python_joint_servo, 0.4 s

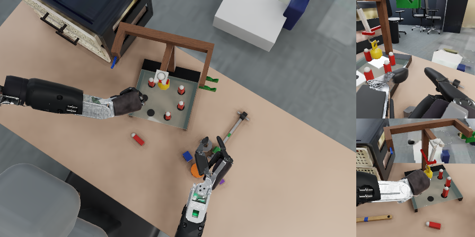R joints -14 -23 -5 -115 -19 33 -20, 419 -274 144, 90 40 -18, 40 -91 0, 24, tips 23 26 159, 9 59 150, -2 34 79, -16 33 80, -26 24 71. L joints -98 32 -95 -78 -39 20 -17, 466 3 81, 70 -4 -72, 14 -97 19, 15, tips -23 30 159, -10 54 146, 2 34 81, 17 32 80, 27 23 72. Camera 226 -231 1097, 21 8 -97, 39 -92 1
right.servo_j([-0.246, -0.403, -0.082, -2.002, -0.339, 0.580, -0.357])
right.gripper.move(0.024)
right.move_thumb(0.023, 0.026, 0.159)
right.move_index(0.009, 0.059, 0.150)
right.move_middle(-0.002, 0.034, 0.079)
right.move_ring(-0.016, 0.033, 0.080)
right.move_little(-0.026, 0.024, 0.071)
left.servo_j([-1.707, 0.553, -1.651, -1.361, -0.683, 0.354, -0.293])
left.gripper.move(0.015)
left.move_thumb(-0.023, 0.030, 0.159)
left.move_index(-0.010, 0.054, 0.146)
left.move_middle(0.002, 0.034, 0.081)
left.move_ring(0.017, 0.032, 0.080)
left.move_little(0.027, 0.023, 0.072)

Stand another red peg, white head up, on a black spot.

right.gripper.move(0.031)
right.move_thumb(0.023, 0.027, 0.159)
right.move_index(0.009, 0.058, 0.150)
left.servo_j([-1.777, 0.470, -1.824, -1.322, -0.931, 0.409, -0.276])
left.gripper.move(0.000)
